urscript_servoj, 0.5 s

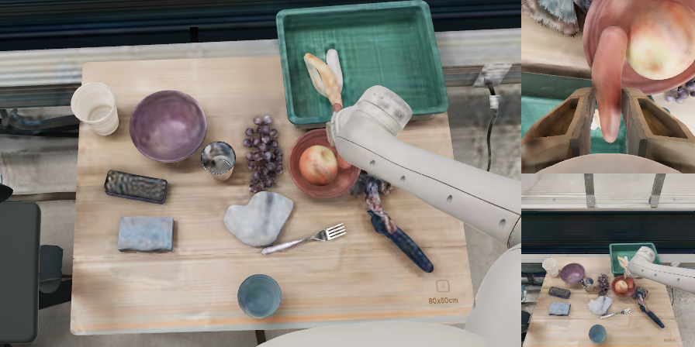R joints -20 48 53 83 -57 52 -137, 640 -166 92, 36 3 -93, -11 99 -1, 30. Camera 167 56 1322, 31 -4 -95, -12 -99 0
servoj([-0.3545, 0.8406, 0.9289, 1.4487, -0.9881, 0.9004, -2.3900])
rq_move(204)

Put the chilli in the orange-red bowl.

servoj([-0.3483, 0.8567, 0.9270, 1.4515, -1.0015, 0.8909, -2.3813])
rq_move(253)
